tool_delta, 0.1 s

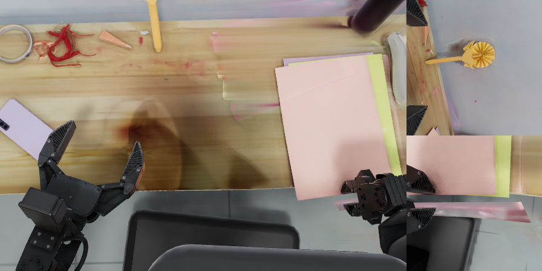R 303 823 14, 0 100 0, 13 0 -99, 23. L -152 634 133, 29 27 92, 95 0 -30, 108. Camera 846, 0 98 18, 100 0 0

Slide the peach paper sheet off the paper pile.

R500509499500500499501
